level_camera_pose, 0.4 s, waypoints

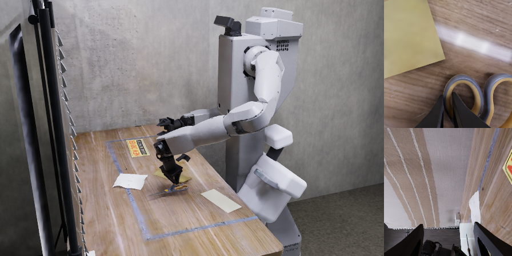R -191 741 2003, -75 0 -67, 0 100 0, 54. L -76 843 1563, 25 95 18, 62 -1 -78, 9. Camera 874, 0 34 94, 100 0 0
R452685751425500433500600500054 L481711641525595518562499422009

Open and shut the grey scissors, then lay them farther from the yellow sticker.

R452685751426500433500600500055 L481714640525595518559499420000
